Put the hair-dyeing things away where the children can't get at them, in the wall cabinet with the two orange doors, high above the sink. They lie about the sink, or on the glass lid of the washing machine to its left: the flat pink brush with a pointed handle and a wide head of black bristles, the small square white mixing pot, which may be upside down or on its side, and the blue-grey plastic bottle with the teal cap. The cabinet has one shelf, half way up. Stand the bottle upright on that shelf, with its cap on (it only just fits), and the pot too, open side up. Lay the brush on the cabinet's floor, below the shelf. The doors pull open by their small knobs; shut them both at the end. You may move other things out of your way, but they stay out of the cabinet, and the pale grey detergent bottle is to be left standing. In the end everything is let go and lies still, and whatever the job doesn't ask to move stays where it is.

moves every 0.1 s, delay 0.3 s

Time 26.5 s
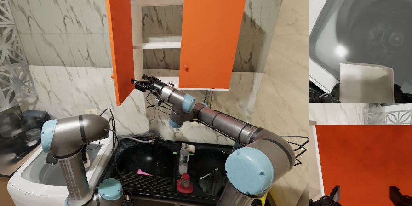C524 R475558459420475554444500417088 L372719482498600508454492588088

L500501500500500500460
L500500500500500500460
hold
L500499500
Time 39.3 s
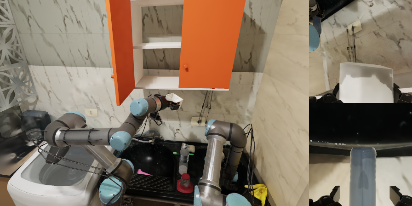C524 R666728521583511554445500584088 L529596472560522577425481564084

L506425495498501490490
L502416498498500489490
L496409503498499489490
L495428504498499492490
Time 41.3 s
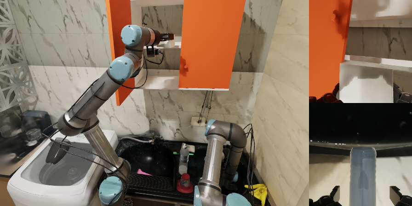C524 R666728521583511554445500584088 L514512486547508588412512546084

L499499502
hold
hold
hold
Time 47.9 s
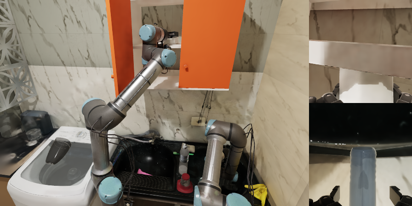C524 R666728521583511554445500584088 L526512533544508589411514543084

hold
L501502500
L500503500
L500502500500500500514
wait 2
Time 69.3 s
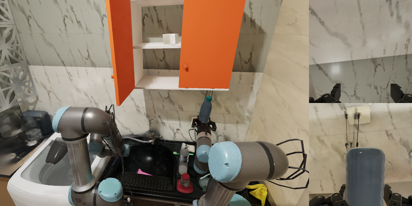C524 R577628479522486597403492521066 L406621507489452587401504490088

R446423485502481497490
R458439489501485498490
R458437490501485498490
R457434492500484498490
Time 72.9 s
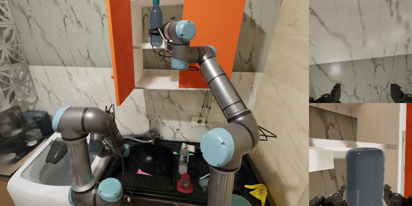C524 R503504497464502593407502464066 L406621507489452587401504490088

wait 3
R500500503
R499500506
R499499512
R498499517
R497499521
R498499518
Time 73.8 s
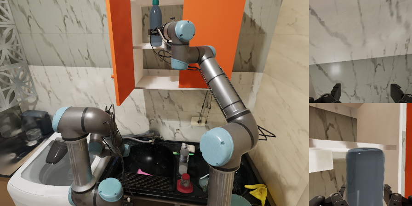C524 R502505498464502593407502464066 L406621507489452587401504490088

R498499519
R498499520
R497499522
R497500522
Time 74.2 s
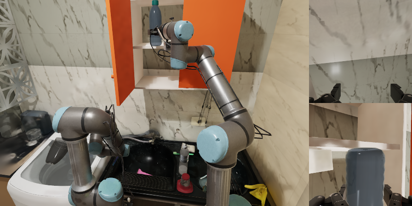C524 R502504502464502593407502464066 L406621507489452587401504490088

R497500522
R497500521
R498500521
R498500519
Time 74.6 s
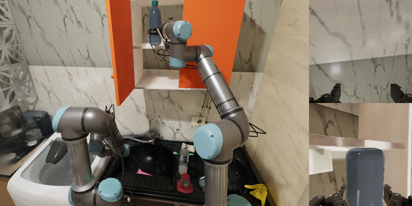C524 R501504507464502593407502464066 L406621507489452587401504490088

R498500518
R498500514
R499500512
R499500511
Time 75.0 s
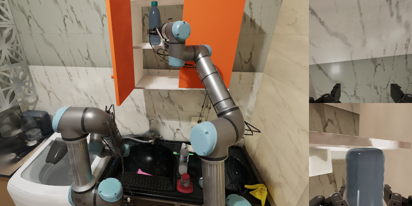C524 R501504512464502593407502464066 L406621507489452587401504490088

R499500511
R499500511
R499500510
R499500510
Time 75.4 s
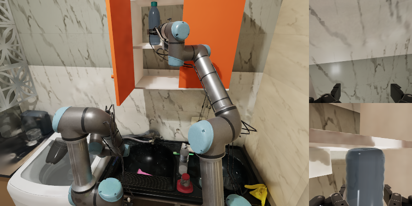C524 R501504515464502593407502464066 L406621507489452587401504490088

R499500509
R499500508
R499500507
R499500506
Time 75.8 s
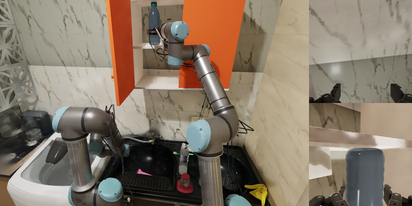C524 R500504517464502593407502464066 L406621507489452587401504490088

R500501505
R500501505
R500502505
R500501505
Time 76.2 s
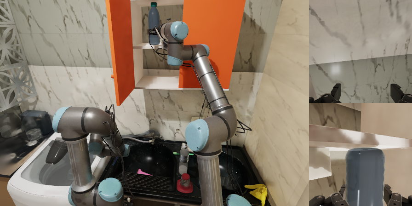C524 R500504519464502593407502464066 L406621507489452587401504490088

R500501504
R500501504
R500501504
R500501504
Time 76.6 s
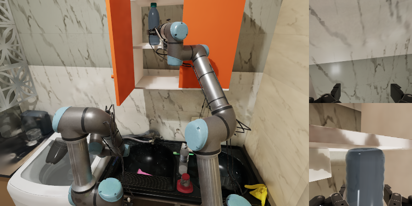C524 R500505520464502593407502464066 L406621507489452587401504490088

R500501504
R500501504
R500501504
R500501503
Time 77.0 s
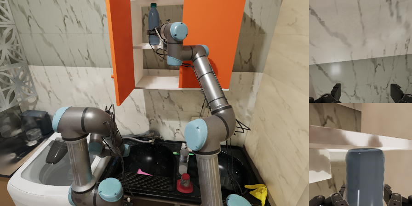C524 R500505521464502593407502464066 L406621507489452587401504490088

R500501502
hold
hold
hold
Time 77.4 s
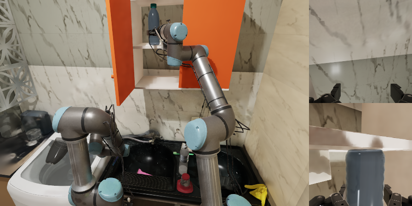C524 R500506522464502593407502464066 L406621507489452587401504490088

hold
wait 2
R500500500500500500522
R500500500500500500522
R501499497501500500522
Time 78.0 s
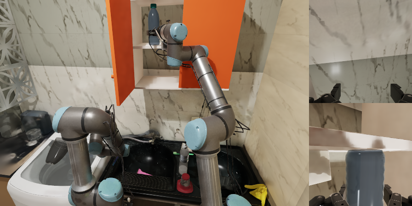C524 R500506522464502593407502464066 L406621507489452587401504490088

R502497495501500500522
R505492488503500501522
R508486481504500501507
R510482475505500502500
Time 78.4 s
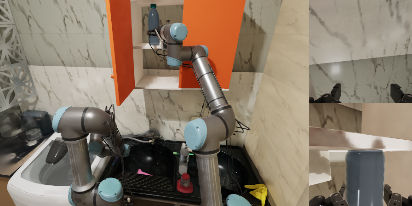C524 R500506522464502593407502464074 L406621507489452587401504490088

R512480471506500502500
R512477467507500503500
R512476464507500503500
R511474461508500504460
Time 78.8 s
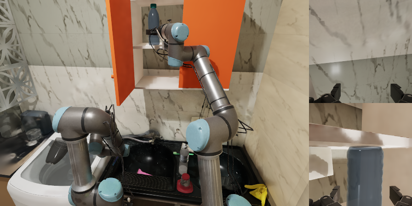C524 R501504519464499593407503464088 L406621507489452587401504490088

R510472458509500504460
R508472456510499504460
R507472456510499504490
R506476462509499504460
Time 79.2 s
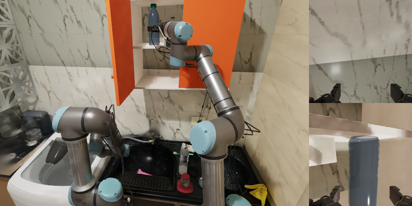C524 R504498511464493593407503464088 L406621507489452587401504490088

R505480469507500503472
R503487479505500502487
R502492487503500501489
R501495492501500501494
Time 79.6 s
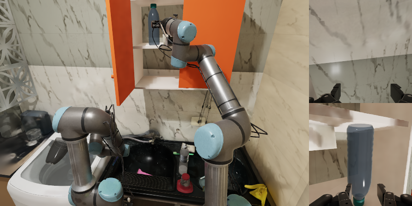C524 R505492501464484592407503464049 L406621507489452587401504490088

R501497496
R501498497
R501498498
R501498498
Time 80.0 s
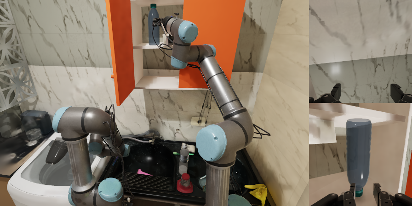C524 R506490497464481591407503464036 L406621507489452587401504490088

R500498498
hold
hold
hold
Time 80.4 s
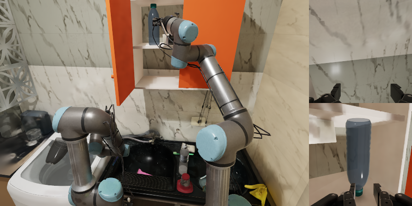C524 R506489497464481592407502464037 L406621507489452587401504490088

hold
R500501501
R500502502
R500502502
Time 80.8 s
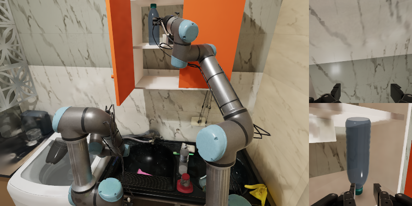C524 R506489496464481591407502464037 L406621507489452587401504490088

R500502502
hold
hold
hold
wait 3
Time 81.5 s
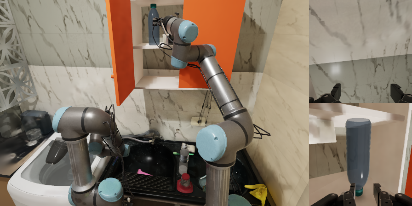C524 R506489497464481592407502464037 L406621507489452587401504490088

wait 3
R498502499
R493511500499499497500
R486525501498497494500
R477543501496494491500
R468562499494492488500
R461581496492489485500
R456600491490487482500
R454616484489485480500
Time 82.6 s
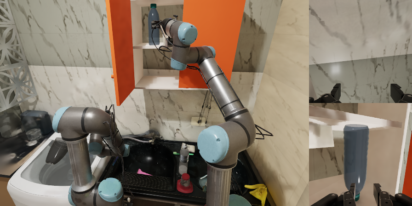C524 R503494497462484591408505462037 L406621507489452587401504490088

R464594485491488484500
R465604478491486484500
R467614471491485483500
R467630462490483482500
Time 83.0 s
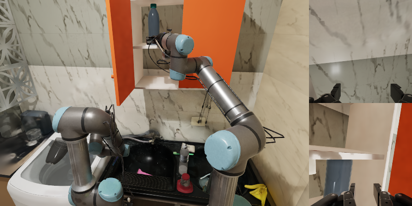C524 R493516496452497587413514452037 L406621507489452587401504490088

R475605468492486486500
R477612461492486486500
R480614456492485486500
R482621450491485486500
